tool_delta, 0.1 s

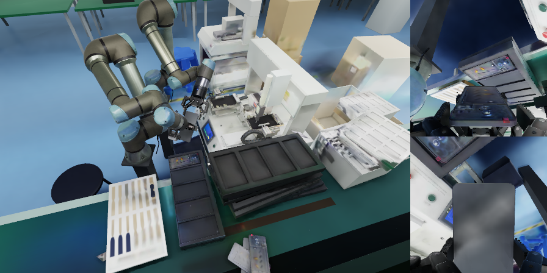R -93 770 748, 23 79 57, -93 0 37, 75. L -75 738 786, -30 61 -73, 92 1 -38, 87. Camera 963, 0 75 66, 100 0 0

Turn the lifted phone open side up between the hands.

R496499499500500500460 L500500500500500500500
